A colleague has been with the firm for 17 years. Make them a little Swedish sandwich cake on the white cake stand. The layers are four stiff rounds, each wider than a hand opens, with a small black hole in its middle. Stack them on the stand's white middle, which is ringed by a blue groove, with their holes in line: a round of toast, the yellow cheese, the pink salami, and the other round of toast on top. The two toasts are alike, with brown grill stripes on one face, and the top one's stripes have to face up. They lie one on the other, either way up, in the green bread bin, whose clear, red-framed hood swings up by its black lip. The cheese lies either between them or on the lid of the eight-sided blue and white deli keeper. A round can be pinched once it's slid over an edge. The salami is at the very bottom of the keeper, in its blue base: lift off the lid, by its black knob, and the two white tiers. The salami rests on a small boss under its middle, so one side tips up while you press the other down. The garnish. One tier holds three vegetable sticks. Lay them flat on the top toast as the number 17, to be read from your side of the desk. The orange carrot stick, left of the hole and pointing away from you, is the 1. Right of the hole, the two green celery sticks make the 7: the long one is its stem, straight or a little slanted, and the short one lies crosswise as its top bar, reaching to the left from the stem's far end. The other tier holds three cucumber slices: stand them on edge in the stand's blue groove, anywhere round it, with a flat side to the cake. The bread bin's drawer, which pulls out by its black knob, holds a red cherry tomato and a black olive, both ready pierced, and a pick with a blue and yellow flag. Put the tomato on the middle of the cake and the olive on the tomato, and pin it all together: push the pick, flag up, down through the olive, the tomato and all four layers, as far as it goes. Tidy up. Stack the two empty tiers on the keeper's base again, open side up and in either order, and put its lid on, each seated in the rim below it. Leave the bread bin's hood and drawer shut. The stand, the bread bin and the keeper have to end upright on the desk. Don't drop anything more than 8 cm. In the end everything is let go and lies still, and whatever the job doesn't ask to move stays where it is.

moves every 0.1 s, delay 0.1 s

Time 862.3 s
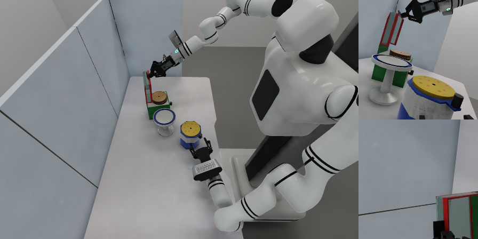C550 R463618416417553482552585512000e564558471 L524661351479519596592472526062e574607287

R495498498
R495498498501500499500
R495498498
R496498499
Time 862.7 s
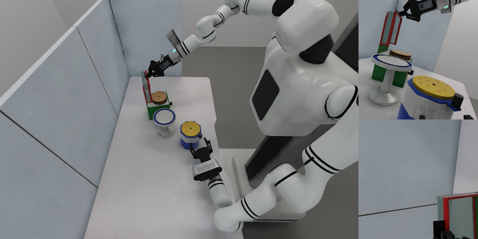C550 R461617415418555482553584512000e562556470 L524661351479519596592472526062e574607287

hold
hold
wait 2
R511504502
R522509505500499499500
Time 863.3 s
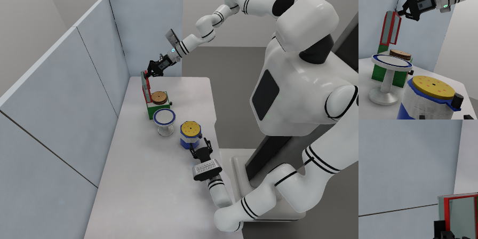C550 R461617415418554482553584513000e561556470 L524661351479519596592472526062e574607287

R519515506500500497500
R509515505500501497500
R500524500501500494500
R494533498502500491500
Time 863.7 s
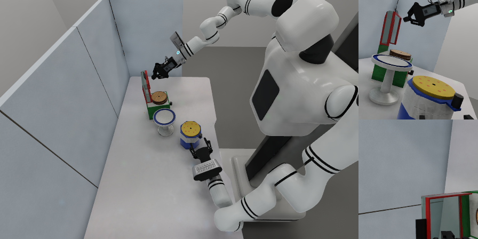C550 R467625418421560483558580514000e563557471 L524661351479519596592472526062e574607287

R493521495500500494500
R493520492500499495500
R493528496501499493500
R493527494501500493500
